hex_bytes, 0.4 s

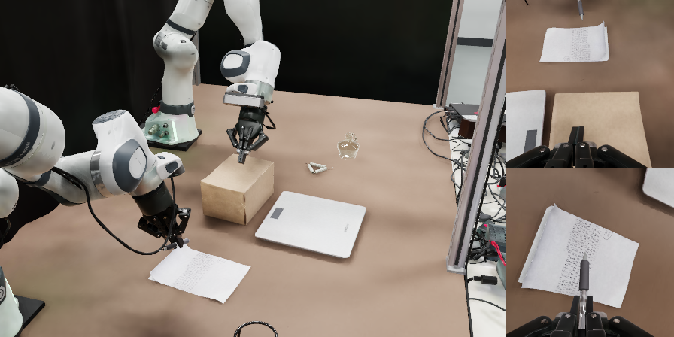R -177 725 1015, 31 94 11, 95 -30 -11, 9. L -32 683 1362, -23 80 -55, -90 4 43, 3. Camera 852, 0 46 89, 100 0 0

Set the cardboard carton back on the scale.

81A8118CC87B95D91EFF16228566CE7FB7EF7E9FFF
